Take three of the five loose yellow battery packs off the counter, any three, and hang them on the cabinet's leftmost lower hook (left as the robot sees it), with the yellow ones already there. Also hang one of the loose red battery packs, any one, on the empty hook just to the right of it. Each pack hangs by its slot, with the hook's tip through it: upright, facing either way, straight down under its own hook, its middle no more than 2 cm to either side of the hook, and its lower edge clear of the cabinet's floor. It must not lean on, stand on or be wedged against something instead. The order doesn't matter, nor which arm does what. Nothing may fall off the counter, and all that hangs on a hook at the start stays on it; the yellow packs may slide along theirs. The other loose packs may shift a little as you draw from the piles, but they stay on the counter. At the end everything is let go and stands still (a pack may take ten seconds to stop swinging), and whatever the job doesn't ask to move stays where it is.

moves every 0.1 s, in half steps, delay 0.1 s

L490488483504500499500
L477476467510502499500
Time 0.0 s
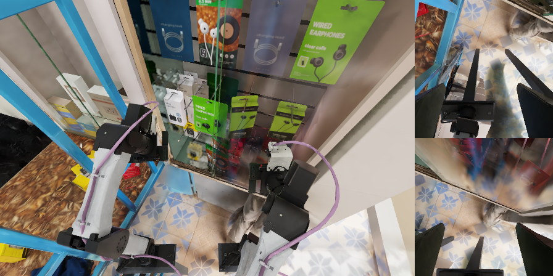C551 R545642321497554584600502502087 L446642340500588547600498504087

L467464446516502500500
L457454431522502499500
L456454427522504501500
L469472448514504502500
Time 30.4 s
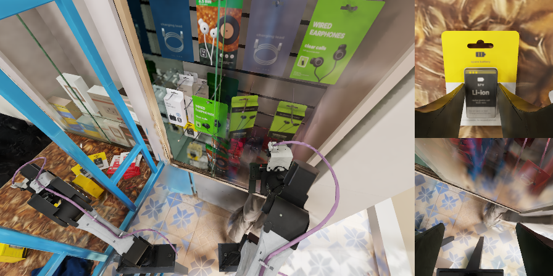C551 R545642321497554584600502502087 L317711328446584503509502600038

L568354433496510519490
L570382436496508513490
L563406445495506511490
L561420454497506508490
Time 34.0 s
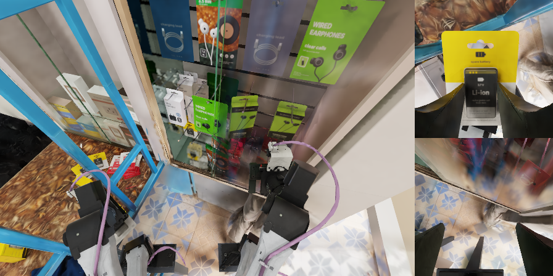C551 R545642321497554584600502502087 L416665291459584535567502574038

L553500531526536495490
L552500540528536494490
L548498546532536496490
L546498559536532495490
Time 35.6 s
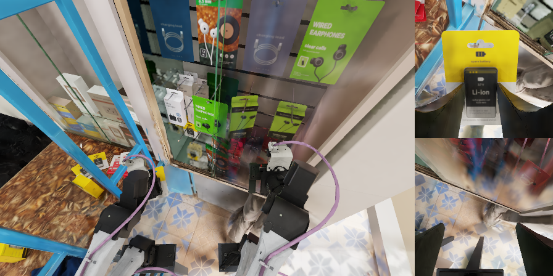C551 R545642321497554584600502502087 L443668331494555583597483518038

L512504545520506514490
L514504545520506516490
L519496556528506514490
L527498567532508516490
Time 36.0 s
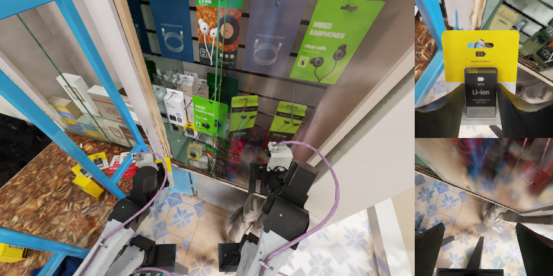C551 R545642321497554584600502502087 L447670342496544590598485512038

L511504539520504516490
L513504537520504518490
L521496552530504516490
L525494555532506516490
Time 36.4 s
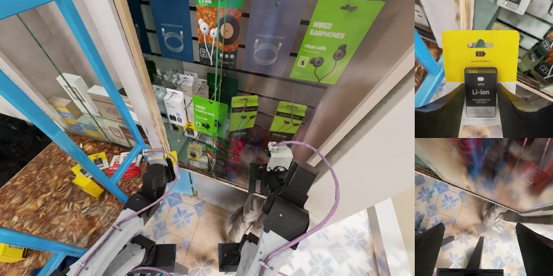C551 R545642321497554584600502502087 L452672352497532595599489506038

L521512554529504520490
L521518554529504520490
L519510550529504520490
L507514539521504519490
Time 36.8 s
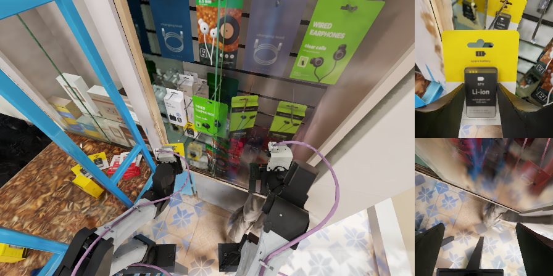C551 R545642321497554584600502502087 L458675365499515599600494502038

L500514530514504516490
L495508525512504513490
L495500521513502508490
L492492517513502506490
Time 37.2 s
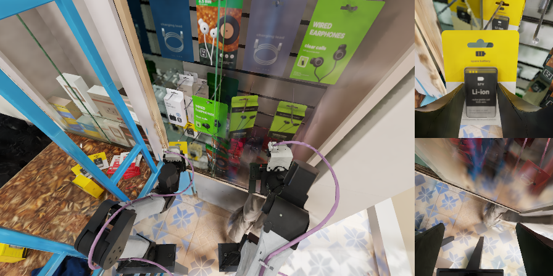C551 R545642321497554584600502502087 L460680371500509600600501500038

L494490513511502507490
L492486513511502505490
L494482513512502502490
L494478515512502502490
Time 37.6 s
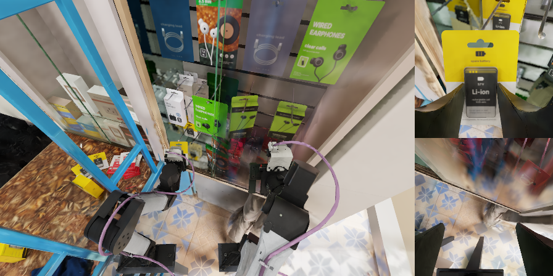C551 R545642321497554584600502502087 L460684373501508600600504499038

L496476515514502502490
L495470511514502502490
L495466509512502500490
L495460505512500500490
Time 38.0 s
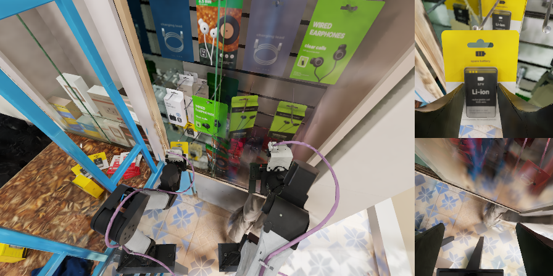C551 R545642321497554584600502502087 L460686375502508600600505498038

L495460505512500498490
L495460505512500498490
L495460505512500498490
L497460504512500498490
L499464504512500498490
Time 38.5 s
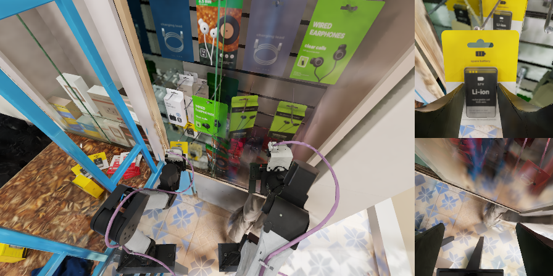C551 R545642321497554584600502502087 L459685375502507600600506498038

L501472504508500497490
L500486502
L500492502
hold
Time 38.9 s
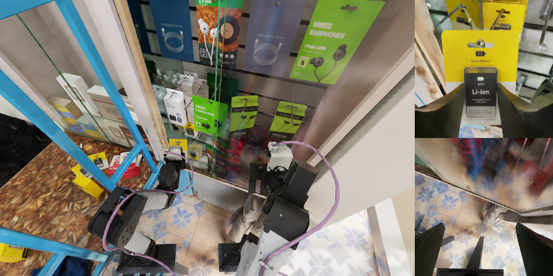C551 R545642321497554584600502502087 L459681376502502600600505498038

hold
hold
hold
hold
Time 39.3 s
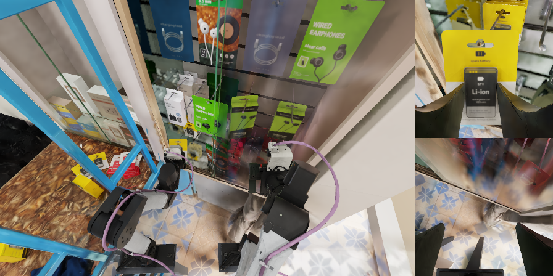C551 R545642321497554584600502502087 L459681376502502600600505498038

L499504504502500500490
L497508508
L496514513502502502490
L498524514
L501520510
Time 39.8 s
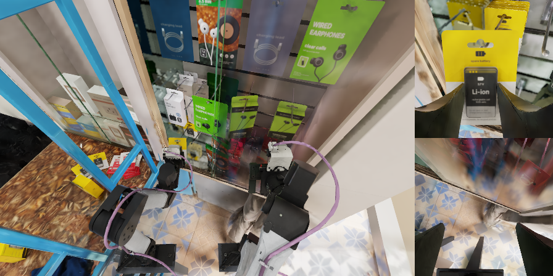C551 R545642321497554584600502502087 L458680377502500600600504498038

L503514506
L502510502
L500510502
L500512502
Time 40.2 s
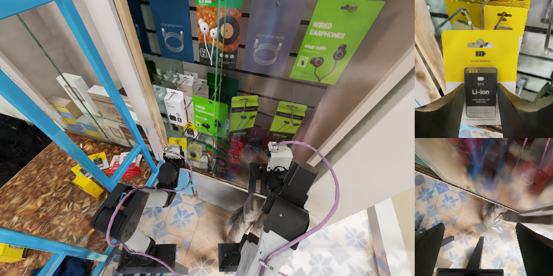C551 R545642321497554584600502502087 L458681378502500600600505498038

L500512502
L500510500
L500506500
hold
